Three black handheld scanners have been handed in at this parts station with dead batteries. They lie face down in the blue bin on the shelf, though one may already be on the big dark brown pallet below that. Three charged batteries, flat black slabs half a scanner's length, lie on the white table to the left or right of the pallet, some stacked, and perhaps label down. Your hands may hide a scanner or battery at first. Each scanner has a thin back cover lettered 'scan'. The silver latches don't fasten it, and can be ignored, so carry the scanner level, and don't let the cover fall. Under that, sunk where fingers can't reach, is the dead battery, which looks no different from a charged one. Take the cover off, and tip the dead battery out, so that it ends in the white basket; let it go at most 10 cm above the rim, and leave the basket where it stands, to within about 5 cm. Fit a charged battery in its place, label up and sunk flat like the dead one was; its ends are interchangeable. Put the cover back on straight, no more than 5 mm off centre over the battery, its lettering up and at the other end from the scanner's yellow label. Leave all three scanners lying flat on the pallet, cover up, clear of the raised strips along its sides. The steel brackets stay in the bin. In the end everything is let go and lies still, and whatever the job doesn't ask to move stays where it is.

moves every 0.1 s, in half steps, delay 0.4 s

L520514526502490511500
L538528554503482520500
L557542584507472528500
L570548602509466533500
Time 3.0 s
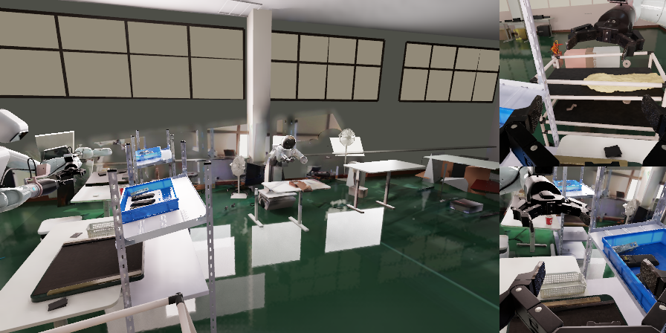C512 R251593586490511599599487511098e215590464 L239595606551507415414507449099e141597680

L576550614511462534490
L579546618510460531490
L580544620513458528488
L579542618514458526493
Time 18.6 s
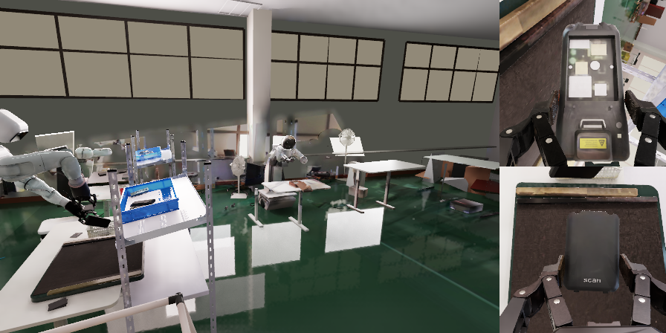C512 R256644612480582554593499536060e245559517 L226694672586544474548413511070e121612668

L500528417563584472490
L501528415560586469490
L503530416555588467490
L501530413553592466490
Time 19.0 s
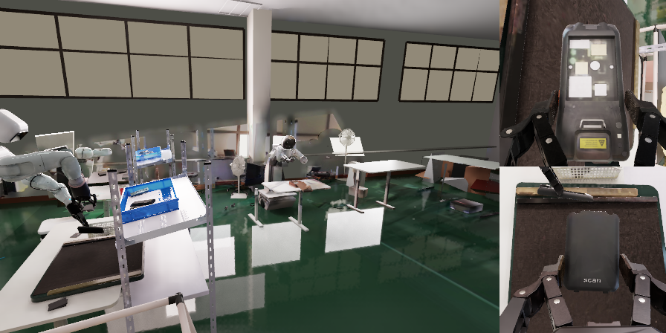C512 R256644612480582554593499536060e245559517 L223701657571556457530421447070e127609672

L504530418546590466490
L507528422543592464490
L507530439534580472490
L514528450526568475490
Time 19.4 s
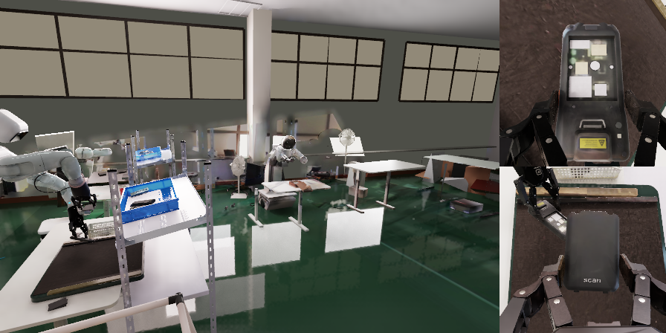C512 R256644612480582554593499536060e245559517 L219710637548567444461460417070e137609673

L515536471516538486490
L511542483506514496490
L505536493
L501524496
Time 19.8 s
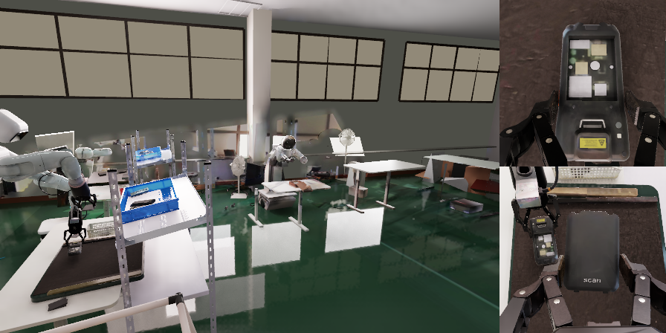C512 R256644612480582554593499536060e245559517 L216717625529575441415491447070e149610671

L503510497
L505504498
L504500499501500498515
L502500501501500498515
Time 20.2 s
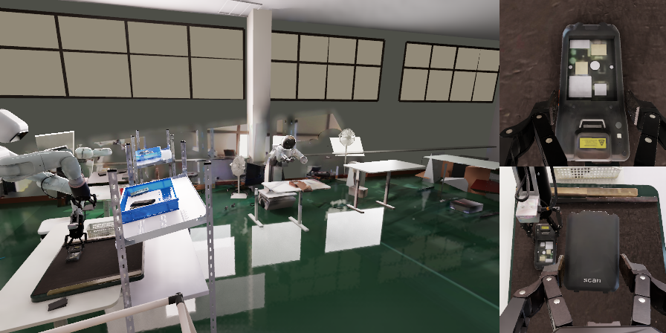C512 R256644612480582554593499536060e245559517 L217725622523578442407500463070e158612665

L500502500500500500513
L499504504
hold
hold
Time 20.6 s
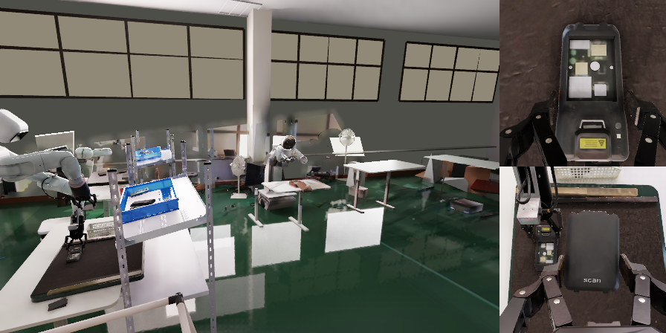C512 R256644612480582554593499536060e245559517 L218725621523578441407500464075e159613664

hold
hold
L499486502
L498470506
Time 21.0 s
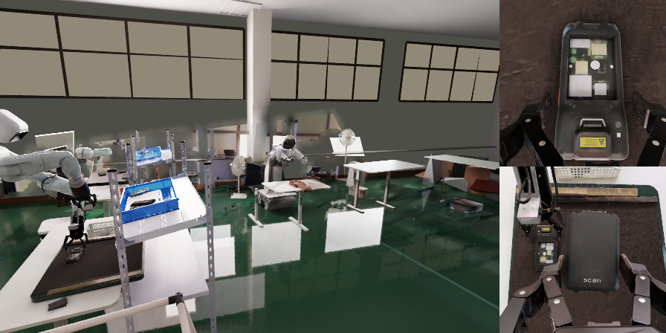C512 R256644612480582554593499536060e245559517 L218726621523578442407500463084e159613665

L486458522503502499500
L471454539506506500500
L448468573517512500500
L432482599522518499500
L417498617525518501488
L413504624526514503488
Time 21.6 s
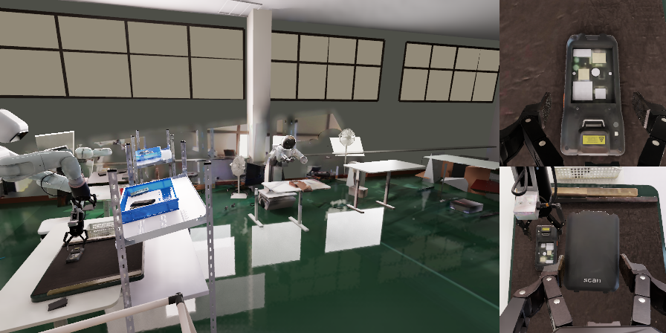C512 R256644612480582554593499536060e245559517 L218719622523578442407501464084e155610669

L411508623525514502485
L407514624524512504492
L405516621525510507495
L407516622525512507500
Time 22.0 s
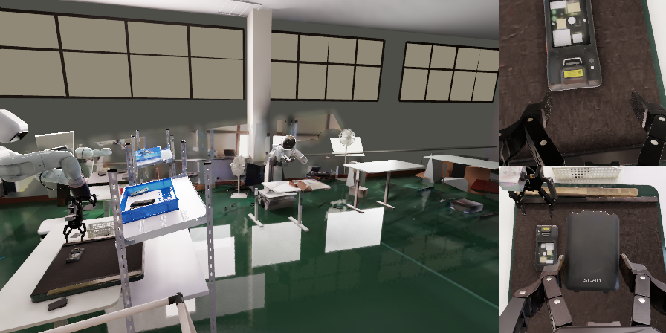C512 R256644612480582554593499536060e245559517 L205716641517586451403506476078e146602677

L415516623525512507500
L416520627524508509500
L424520623524506509500
L428520618524502509500
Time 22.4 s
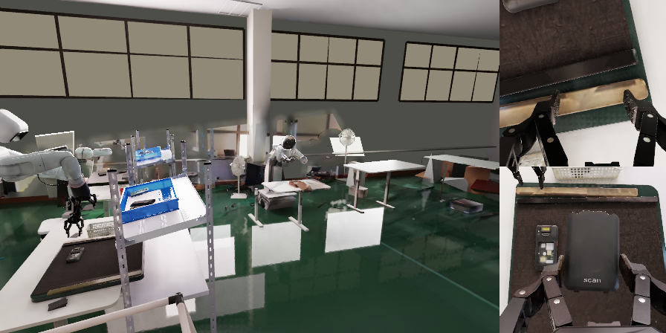C512 R256644612480582554593499536060e245559517 L190718662512592464401507485067e139596681

L441518598520502509500
L447516583518502509500
L476508542509500503500
L491502512
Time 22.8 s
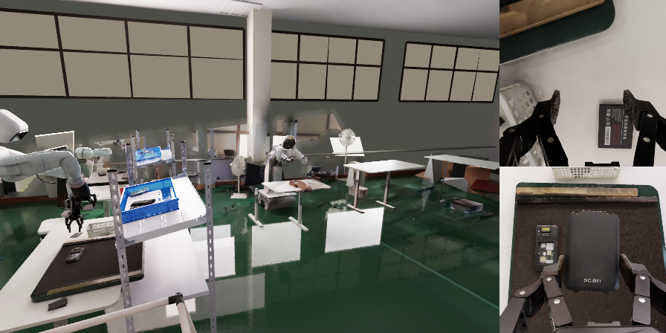C512 R256644612480582554593499536060e245559517 L173722689505598482400504496067e135593683

L493502502
L494502500
L496500501
L496500501
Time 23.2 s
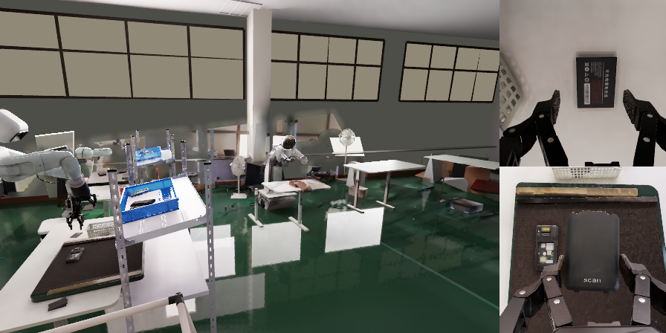C512 R256644612480582554593499536060e245559517 L166724702501600492400501497067e134592683

L496500499
hold
hold
hold
